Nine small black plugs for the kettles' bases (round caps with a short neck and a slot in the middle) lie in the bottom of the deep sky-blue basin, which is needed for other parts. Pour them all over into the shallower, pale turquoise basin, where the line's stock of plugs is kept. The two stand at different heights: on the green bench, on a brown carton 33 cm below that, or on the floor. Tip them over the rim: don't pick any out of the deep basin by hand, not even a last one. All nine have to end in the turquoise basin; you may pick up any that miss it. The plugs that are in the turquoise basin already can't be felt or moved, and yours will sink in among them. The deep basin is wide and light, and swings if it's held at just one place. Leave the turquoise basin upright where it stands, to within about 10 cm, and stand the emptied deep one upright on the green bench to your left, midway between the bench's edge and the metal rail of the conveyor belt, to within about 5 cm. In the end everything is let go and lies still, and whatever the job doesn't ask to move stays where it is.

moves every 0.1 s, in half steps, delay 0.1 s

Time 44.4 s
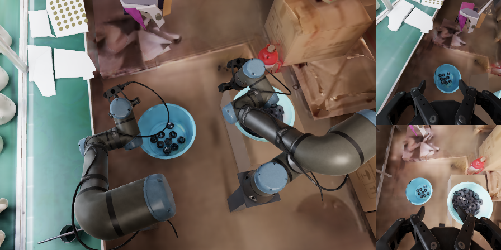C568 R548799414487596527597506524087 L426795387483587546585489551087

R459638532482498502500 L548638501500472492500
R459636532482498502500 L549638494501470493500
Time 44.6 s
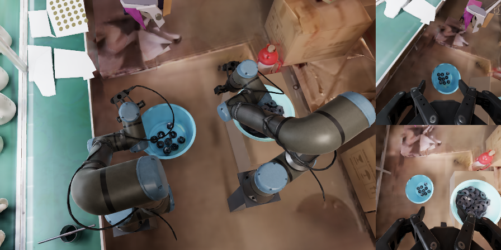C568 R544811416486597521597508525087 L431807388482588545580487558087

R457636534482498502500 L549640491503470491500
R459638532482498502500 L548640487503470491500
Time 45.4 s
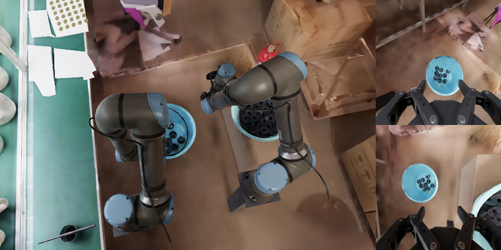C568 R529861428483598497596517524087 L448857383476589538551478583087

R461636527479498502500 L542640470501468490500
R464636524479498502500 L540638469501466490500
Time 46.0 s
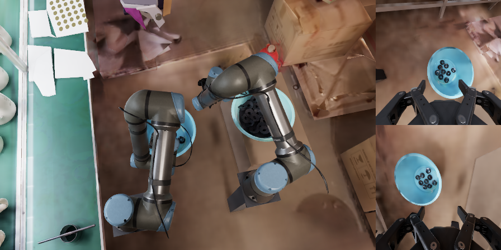C568 R519897434481595477595524521087 L459895374473591531521474594087

R465638514480498501491 L530640462503468491491
R466636510484498502482 L524642465501476493483
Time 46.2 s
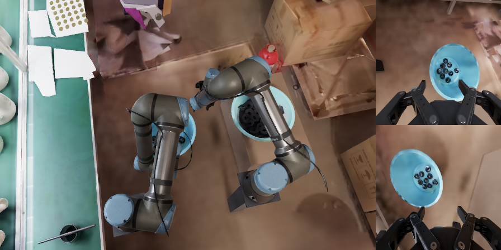C568 R516909436480594471594526520083 L461908371472592529510472596083

R468636505487498502491 L522640468501480493491
R472620495493500502483 L512624478500490497483
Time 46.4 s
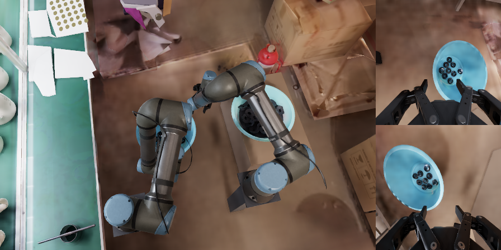C568 R513921437480592467594528520074 L464920368472592528502472596075

R474606492494500500491 L505608486501494499491
R483574486499500499492 L497576497500500500491
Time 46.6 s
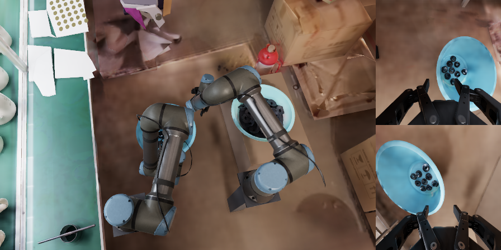C568 R510932437480591464594528519066 L465931367472592527498471596066

R488554489 L494556500
R495526490 L496526502
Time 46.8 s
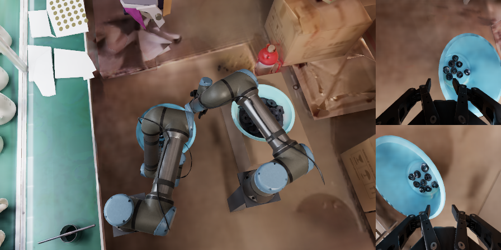C568 R509939435480591464594528519061 L465939367472592527498471596061

R497514497 L496512499
hold
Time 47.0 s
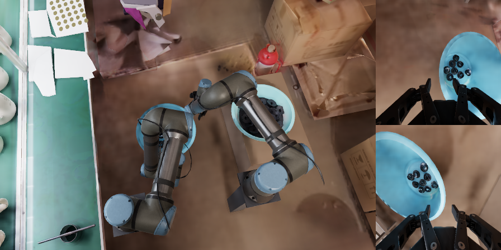C568 R508941435480591464594528519061 L464940367472592527498471596061

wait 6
R500512500 L499514507
R500524500 L499526516
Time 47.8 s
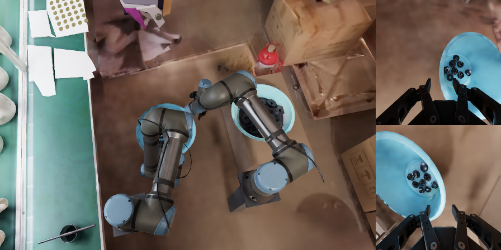C568 R508941435480591464594528519061 L464941367472592527498471596061

R496550493 L491554524
R491568483 L484570526
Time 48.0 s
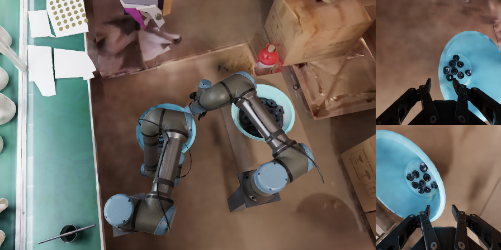C568 R508944435480591464594528519061 L464943368472592527498471596061

R486578474500500500487 L478580523500500500487
R485572472499500501487 L479574522500500500487
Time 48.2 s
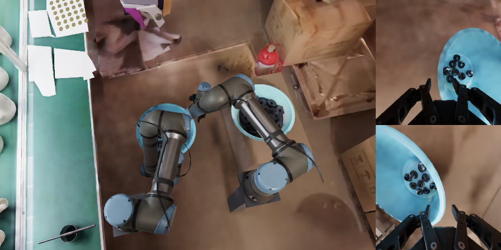C568 R507952433480591464594528519061 L462952371472592527498471596061

R487556476499500501460 L482560516500500500460
R490544482500500500460 L485548513499500501460
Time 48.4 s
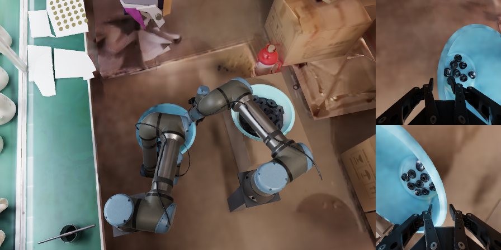C568 R506957431480591464594528519049 L460956373472592527498471596048

R495524490500500500460 L493526504499500501460
R498512496500500500467 L497510503500500500468
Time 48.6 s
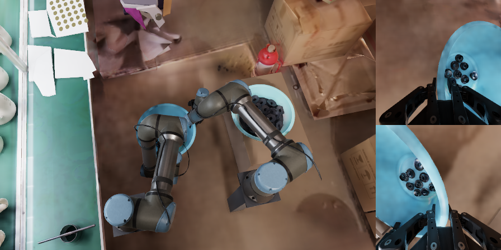C568 R505960429480591464594528519026 L459960374472592527498472596025

R500500500500500500482 L500500500500500500482
R498500496500500500492 L503500503501500499491
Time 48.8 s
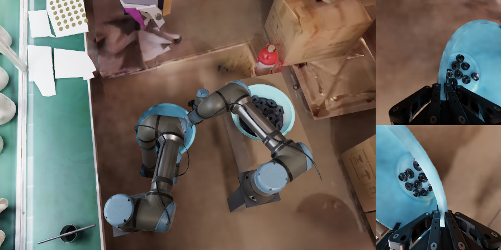C568 R505961430480591464594528519009 L459961374472592527498472596009

R498500496500500500492 L503500503500500500491
R499498499499500501492 L503500503501500499491
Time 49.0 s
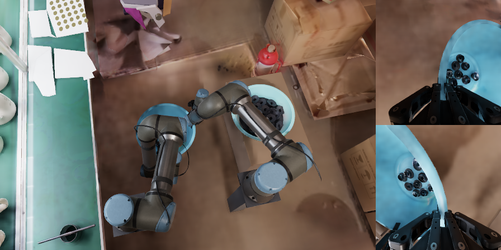C568 R505961429480591464594528519008 L459961373472592526498472596009

R499488499 L503490503
R499476499 L503478503
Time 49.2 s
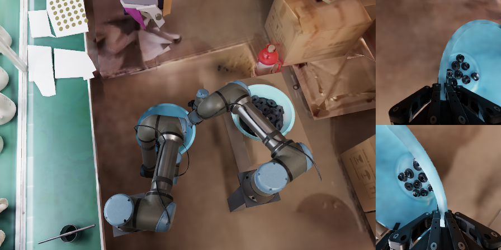C568 R505961429480591464594528519008 L459961373472592526498472596009

R499454499 L503458503
R496438504 L503442508
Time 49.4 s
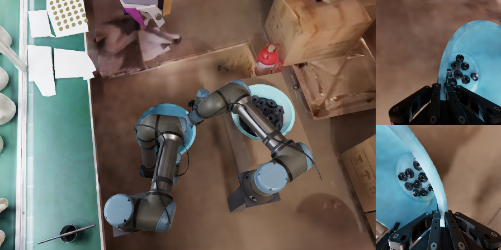C568 R506959429480591464594528519008 L459959373472592526498472596009

R497424506 L506426508
R500416506 L507420510
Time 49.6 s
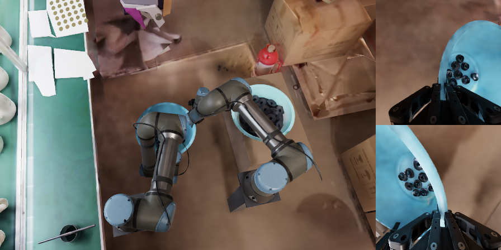C568 R506953429480591464594528519008 L459952373472592526498472596009

R502428507 L509430508
R500442506 L507446510
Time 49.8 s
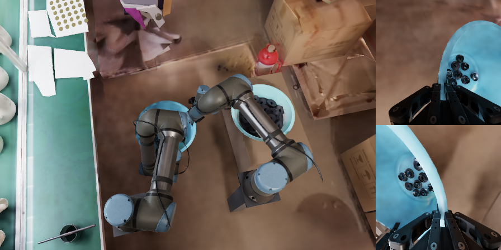C568 R506945429480591464594528519008 L460945373472592526498472596009

R499470504 L504474507
R497482503 L503488506
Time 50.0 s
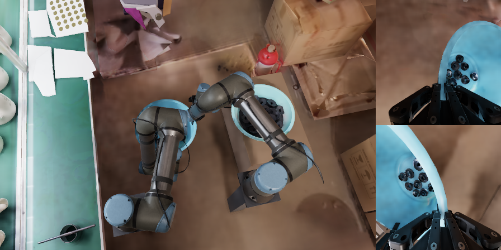C568 R507943429480591464594528519008 L460942374472592526498472596009

R496494504 L503498506
R496494504 L503498506
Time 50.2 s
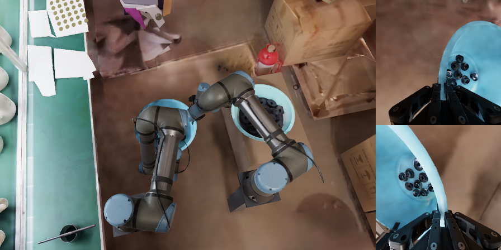C568 R507942429480591464594528519008 L460942374472592526498472596009

R494494503 L503498506
R496494502 L503498506
R496494502 L503498506
R496494502 L503498506
R494494503 L503498506
R494494503 L503498506
R497478503 L504482504
R500464503 L506468505
R506430505 L513434507
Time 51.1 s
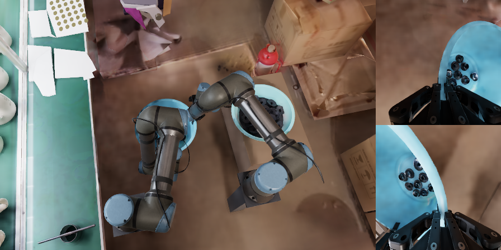C568 R507941429480591464594528519008 L460941374472592526498472596009

R510408510 L517412511
R519374509 L526380513
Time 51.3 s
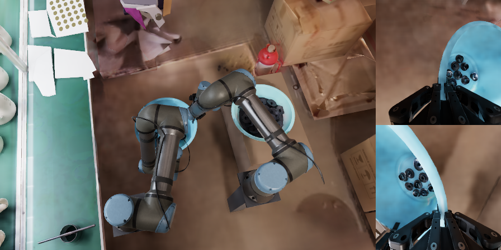C568 R508936429480591464594528519008 L461935374472592526498472596009

R526360511 L532366513
R533346512501502499492 L539354514
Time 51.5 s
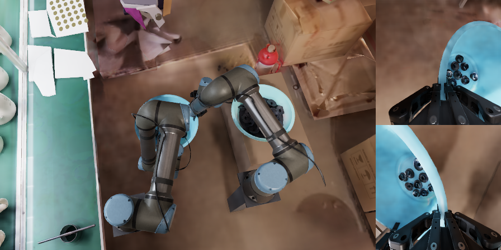C568 R510925430480591464594528519008 L463924375472592526498472596009

R536346512 L540354516
R543348510 L544358514503502497491
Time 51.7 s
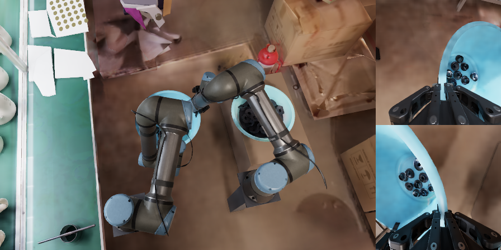C568 R513912431481591464594528519008 L466911376472592526498472596009

R547350508501502499492 L547360514
R553352508503504497492 L553366514503504494491
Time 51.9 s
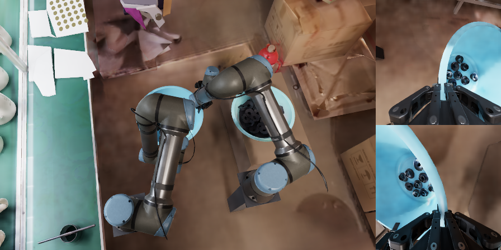C568 R518895432481591464595527518008 L471896377473593527498471596009

R557352510501504496492 L556366514503504494491
R562356507501504496492 L558370514503504494491
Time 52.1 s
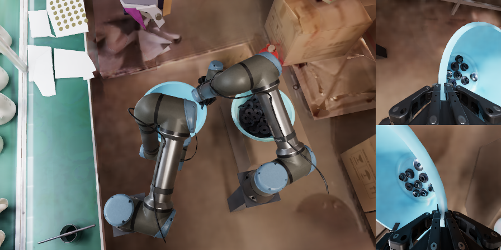C568 R522886432482592465595525517008 L474887378475593528499471596009

R565358506501504496492 L561372514503504494491
R571360503503506494492 L565378512503506494491
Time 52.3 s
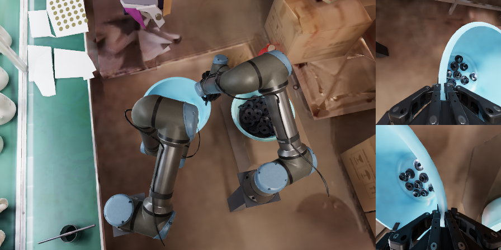C568 R528873433483592465596524516008 L480875379477593528500471596009

R574362501503506494492 L568380512503506491491
R579364500504508493492 L572386510503506491491
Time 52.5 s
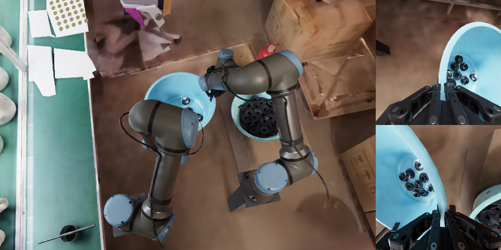C568 R534861433484593466596522515008 L485864380479593529501470595009

R582366500504508493492 L575388510503506491491
R588370497504508490492 L578392510504508490491
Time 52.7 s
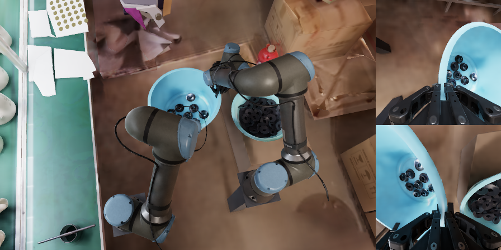C568 R543846433486593467597519512009 L493852381483594531502469595009

R589370496504508490492 L581396510502508489491
R596374494504508490492 L585402509502508489491
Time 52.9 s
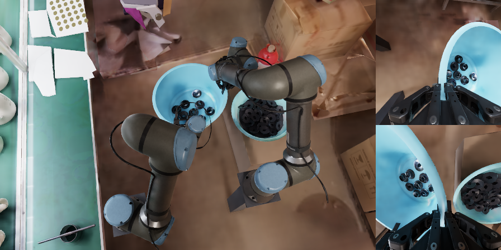C568 R549838432488594468598516511008 L498844381486594531503469595009

R599376494502508489492 L591404508502508489491
R603382490502508489492 L595410504504508487491
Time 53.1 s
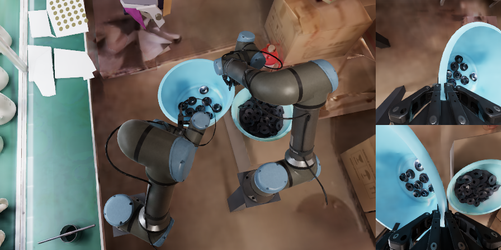C568 R558827431490595469599513508008 L506836382490594532505468595009

R604382491504508487492 L598414504502508486491
R609388490505508486492 L603422504504508484492
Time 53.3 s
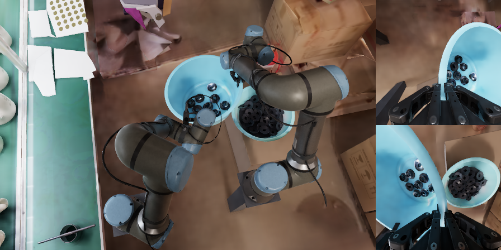C568 R567817430493595470599509506008 L514828382494594533506467594009

R611390489504508484492 L609426504502508483491
R616396485504510481492 L615436501504508481491
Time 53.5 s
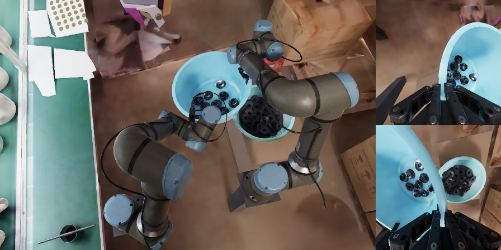C568 R579805429498596471600503503008 L526820383501594534507466594009

R620400484502510483492 L619440499501508482491
R624406479504510481492 L624448496502510480491
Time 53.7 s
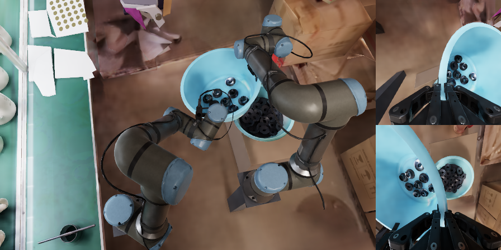C568 R587798428502596471600498501008 L534816383506594535507465593009

R628410478504510481492 L630454496501510479491
R632420473504510479492 L637466491502510477491
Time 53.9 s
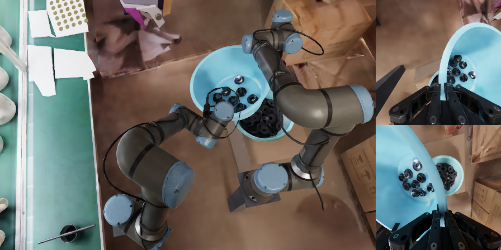C568 R598790426507596472600492498008 L545811383513593535508464593009

R635426473502510477492 L641472490501510479491
R639440466502510477492 L648486485502510477491
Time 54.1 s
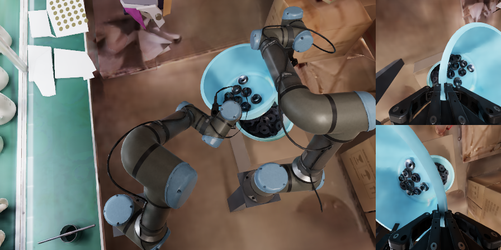C568 R614782423514595472598484494008 L560807382522591535508463593009

R640446465502512477492 L651494485501512476491
R642460460501512476492 L655508481499512475492
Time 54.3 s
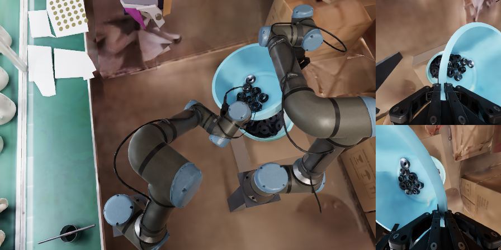C568 R623778421518594472597478492008 L570807381528590534509462592009

R639466460501512476492 L654514480499512475492
R633482455499512475492 L653528474499512475492
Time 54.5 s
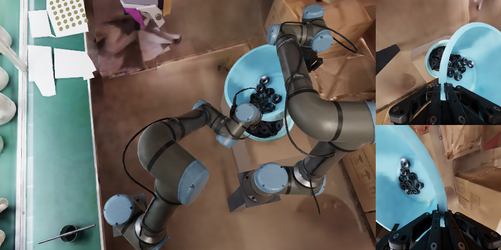C568 R639774416526592470594469487008 L587808379538587532509462592009

R629490454499514475492 L651536474499512475492
R622506452498514473492 L648552471498512473492
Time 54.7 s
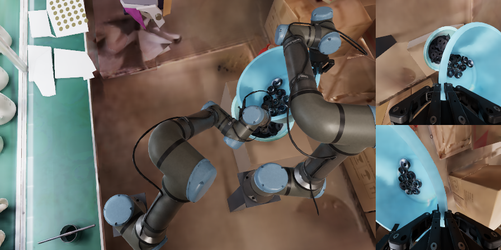C568 R648773413531590470592463485008 L597810377544584531509461592009

R616514453498514473492 L643558470496512472492
R603526452496514472492 L636570469496514469492
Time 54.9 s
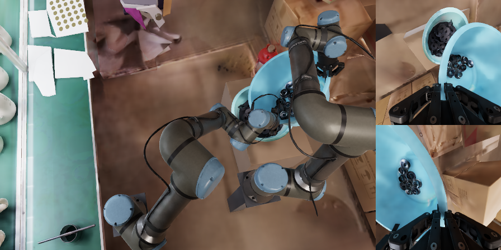C568 R659774409537587468588456481008 L610815375552580529510461592009

R595532452496514469492 L631576466495514468492
R567538458495512465492 L619584467495512462492
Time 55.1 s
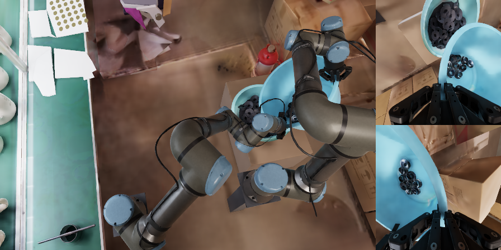C568 R668776405544583465582448478008 L622821372561575525510461592009

R546542463492510459492 L609588465492510459492
R487522485492508456492 L562566478492508456492
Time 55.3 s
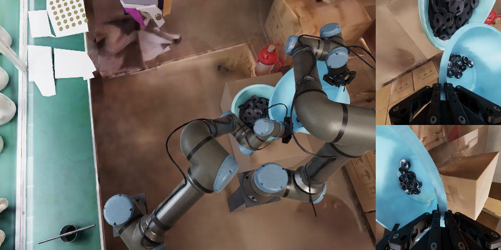C568 R675779402552577462575438476008 L633829369570568521509462592009

R443502499492506459492 L522542488492506456492
R407480514493502463492 L482508502493502461492
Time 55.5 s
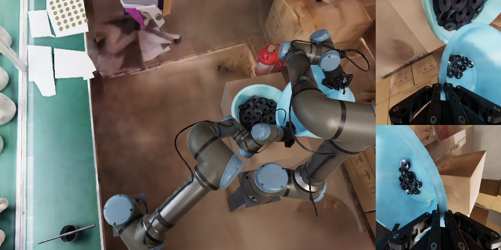C568 R674781400561568458565427476009 L638836367579559518506464593009

R404474514493500469491 L472494507493500466492
R404472517493500472491 L465486508493500472492
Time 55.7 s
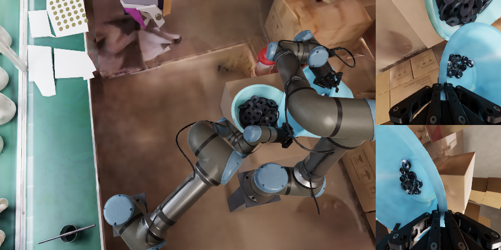C568 R665779402568559457556420478009 L637837367586549516503465594009

R410472517495500473491 L466484510495500473492
R413478517495502473491 L469484509495500473492
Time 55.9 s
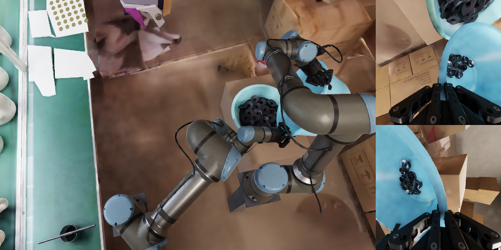C568 R657777403573552456548415479009 L633836368590542515500467595009

R413480517494500475491 L469484509495498473492
R411484518494500475491 L469486509495498473492
